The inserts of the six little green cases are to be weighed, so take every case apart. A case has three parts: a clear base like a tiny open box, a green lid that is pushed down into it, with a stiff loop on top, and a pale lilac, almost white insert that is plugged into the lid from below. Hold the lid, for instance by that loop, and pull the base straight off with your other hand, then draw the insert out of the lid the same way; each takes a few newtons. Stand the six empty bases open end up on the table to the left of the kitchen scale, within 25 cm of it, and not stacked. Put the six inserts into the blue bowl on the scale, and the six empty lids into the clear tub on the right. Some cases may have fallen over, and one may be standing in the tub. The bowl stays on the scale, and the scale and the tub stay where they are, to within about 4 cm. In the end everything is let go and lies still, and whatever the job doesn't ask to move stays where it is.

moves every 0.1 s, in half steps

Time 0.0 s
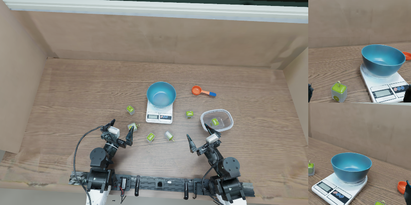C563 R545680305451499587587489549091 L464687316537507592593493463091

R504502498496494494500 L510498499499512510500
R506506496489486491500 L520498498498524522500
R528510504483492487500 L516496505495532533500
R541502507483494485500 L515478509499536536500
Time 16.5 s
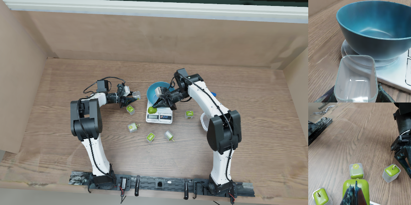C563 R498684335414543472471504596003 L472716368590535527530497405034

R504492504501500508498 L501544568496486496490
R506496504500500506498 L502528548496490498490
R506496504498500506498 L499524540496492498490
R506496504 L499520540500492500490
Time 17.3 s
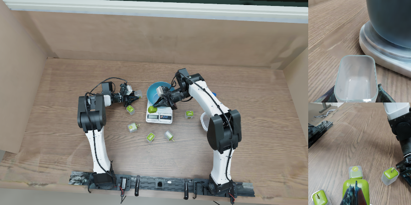C563 R499683335413540472470503595003 L473728377588534532537493407034

L496508522506496502490
L497510518
L497512516
L497508514
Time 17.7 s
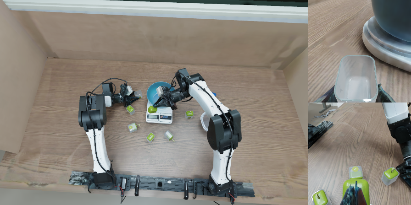C563 R499683335413540472470503595003 L473731378588533533537493408034

L497504516508500503490
L497508518508498503490
L497508516506498504490
L497508512
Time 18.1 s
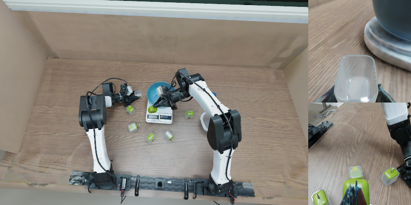C563 R499683335413540472470503595003 L473731379588532534537496407034

L497508510
L497508510
L497508510
L497508510
L497508508
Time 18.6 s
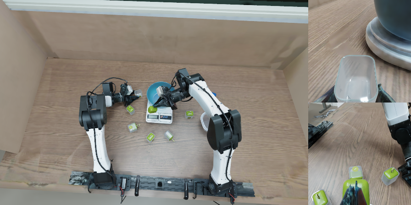C563 R499683335413540472470503595003 L473731380588532534537497407034

L496506504
L496506502
L498506500
L498506500
L498506500
L498504500
L498504500
L498504500
L498504500
L498504500
L498504500
L498504500
L498504500500500500529
L498504500500500500529
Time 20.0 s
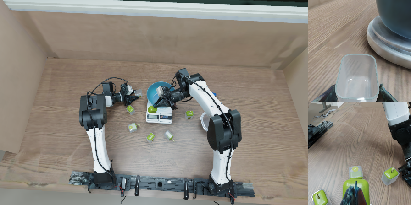C563 R499683335413540472470503595003 L473732380587534535538497408049

L498502500500500500523
L502490498
L502490498
L502490498
L487472491506504498500
L472456482510504497500
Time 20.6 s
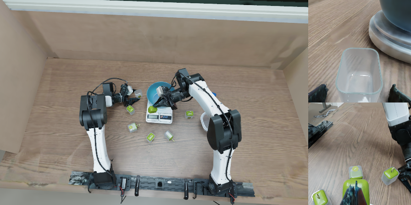C563 R499683335413540472470503595003 L472733380587535535538497408061

L463430485512504497500
L451406492516502497500
L458380497520502494500
L472358500526506494500
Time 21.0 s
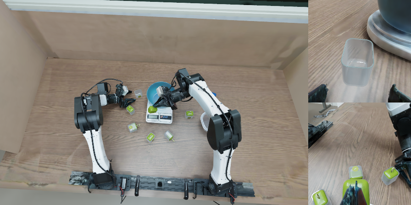C563 R499683335413540472470503595003 L466729376586537534540490409061

L502364480523510492500
L523380462521512492500
L533396441515510491500
L538408427511510489500
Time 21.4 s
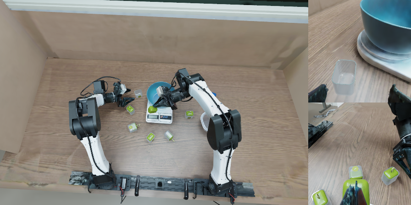C563 R499683335413540472470503595003 L467717370587535534539492408061

L542408426511510489500
L545402430513510489500
L543406432511510487500
L543412430509510487500
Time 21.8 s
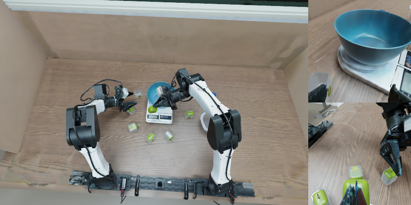C563 R499683335413540472470503595003 L472709360589533532537492407061

L544424424509510487500
L546432422509508487500
L546442418507508487500
L545452416503508488500
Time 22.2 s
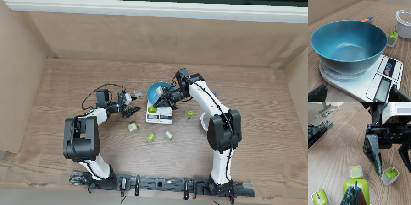C563 R499683335413540472470503595003 L478704349590530532535494407061

L543460416501508490500
L544466418503508490500
L530470443503506492500
L534470455505504494500
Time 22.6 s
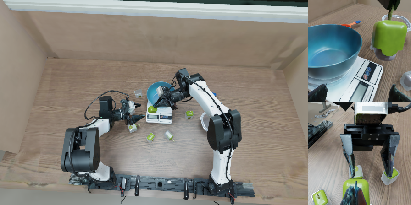C563 R499683335413540472470503595003 L484702338592527530533492406061

L539466465510504495500
L536466469508504495500
L531478481
L527486490
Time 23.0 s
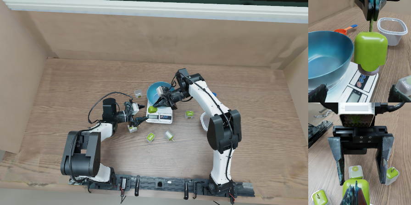C563 R499683335413540472470503595003 L489700336592525529532495405061

L527492492
L523496492
L521502492498504498500
L517502491
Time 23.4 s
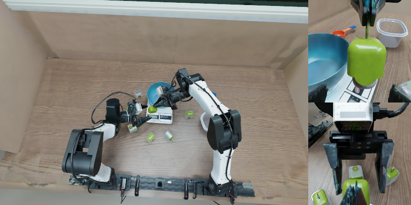C563 R499683335413540472470503595003 L493701336592525529531494405061

L518494495
L518486499508504497500
L518484499510504497500
L514486499508502497500
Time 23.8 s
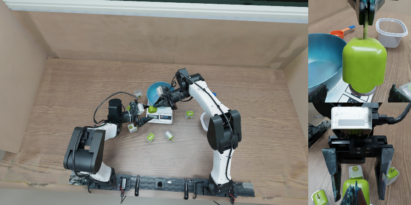C563 R499683335413540472470503595003 L495702336593525529531495405061

L510486497506502498500
L506488496
L505486494
L505486494506504498500
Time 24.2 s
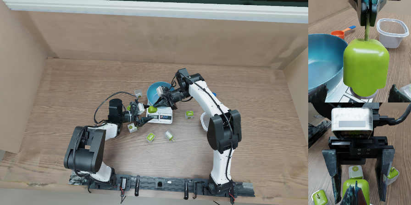C563 R499683335413540472470503595003 L495702337592525529531495405061

L505486494506504498500
L505488494
L504490494
L502490494
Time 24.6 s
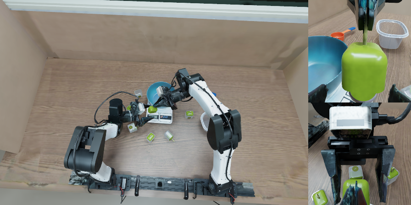C563 R499683335413540472470503595003 L496701337593524529531496405061

L502492494
L502492494
L502492494
L500494496
L500496498
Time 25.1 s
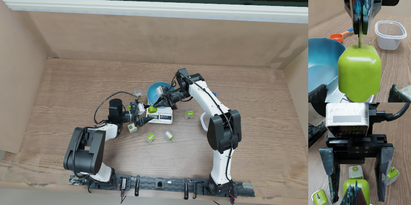C563 R499683335413540472470503595003 L496700336593523528530497405061

hold
hold
hold
L500500500500500500460
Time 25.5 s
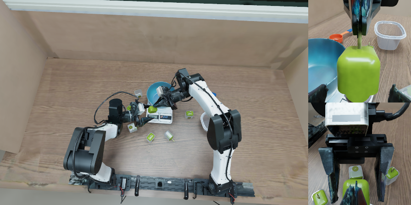C563 R499683335413540472470503595003 L496700336593523528529497404061

L500500500500500500460
L500500500500500500461
L498500502500498500478
L498500502500498500480
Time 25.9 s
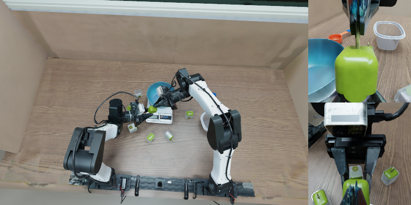C563 R499683335413540472470503595003 L496700335593523528529497404021

L498500502500498500480
L498500504500498502480
hold
hold
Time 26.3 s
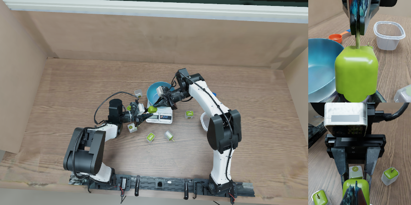C563 R499683335413540472470503595003 L496700335593523528529497404021

hold
hold
hold
hold
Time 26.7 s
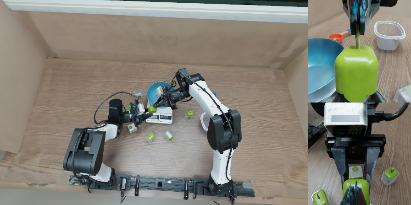C563 R499683335413540472470503595003 L496700335593523528529496405021

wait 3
R502476504506502505498 L494520500494496502490
R505454508511502511498 L488538497488494503490
R506440505509502513498 L488546495484492505490
R508426505511502517498 L487554493482492505490
R513420513511502517498 L485556491482492505490
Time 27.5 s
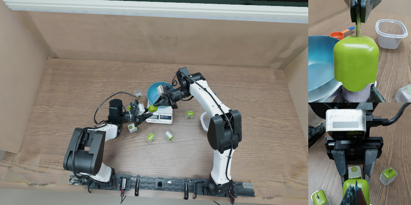C563 R500681337412539473471502596003 L495702336592525529531495405021

R515422513511500515498 L485556489484494503490
R513430509503502510498 L485544491490496503490
R515446509494504502498 L486540495492496503490
R530472500486516495498 L494512504500496506490
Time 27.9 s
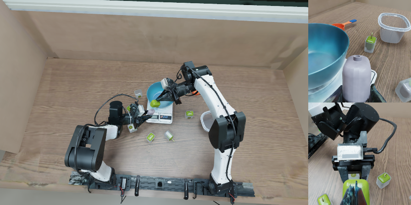C563 R503671338411538474473503596003 L494706335591528530534492406021

R543496490483526491498 L503486514507496507490
R559510479481536486498 L506466526507492511490
R566504475483542483498 L509442539511490513490
R570504478484546481498 L513438541507490517490
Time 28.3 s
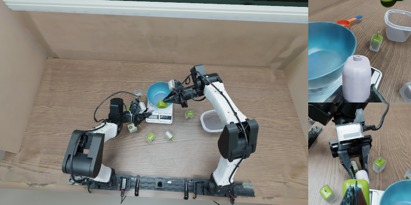C563 R512674337410542489491507599003 L494703338587535534539492408021

R571514482482548481498 L515446541502488522490
R571524486480548480498 L518454543500486524490
R571528488480550480498 L518458547498484524490
R571528490482550479498 L518474551494484527490
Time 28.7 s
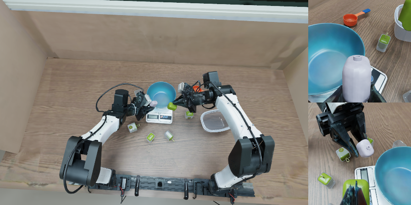C563 R523677336414551508516512598003 L497697343579549536545492411021

R571526490482550481498 L518488553490484527490
R573526490484550481498 L521498557490484527490
R573528490484550481498 L521514559486482527490
R573528490484550481498 L523518558484482527490
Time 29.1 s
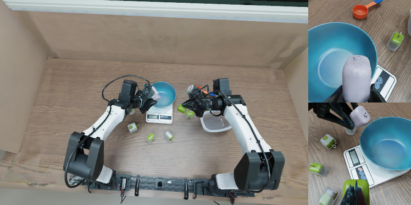C563 R534681335424560524541516590003 L500695350568563537552494415021

R574528492486552481498 L525514562486482525490
R576530492486552481498 L525512562488480525490
R578530492486552479498 L525514562488480525490
R578530492488552479498 L527514562486480525490
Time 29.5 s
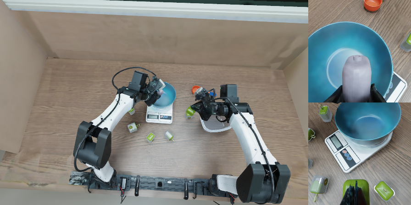C563 R545685335438570537564516576003 L504695358555575536558496419021

R580530492488552479498 L527514562486480525490
R579530490488552481498 L529520560488482523490
R582530491488552481498 L531526558488482521490
R579530490488552479498 L528544546487486517490
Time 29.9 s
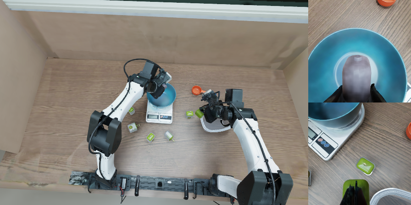C563 R555689334454577545579513559003 L508695365543584533563498423021

R581528489490552479498 L525556538489488515490
R579528490490552479498 L511578517487490511490
R581526487490552479498 L504592506487492509490
R569546486489546483498 L500594498488494505490
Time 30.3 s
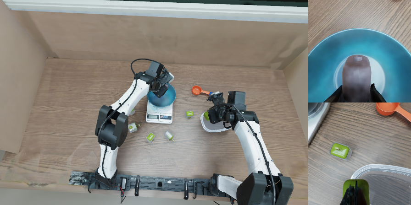C563 R567694333476584548593507535003 L510703369536588532566500425021

R561562485487540485498 L499602492488494505490
R541578483487528489498 L499602488486494503490
R527580484489518493498 L501594490488496503490
R515572483492512495498 L503580490488496503490
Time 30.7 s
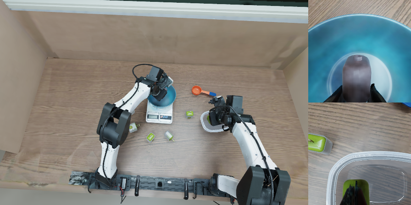C563 R573704332486587547597503524003 L509712369535588531567499425021

R511560485494508496498 L503564492490496501490
R507550487496506498498 L504554494492496501490
R505546488496504498498 L505548494494496500490
R505540488 L503548492492496501490
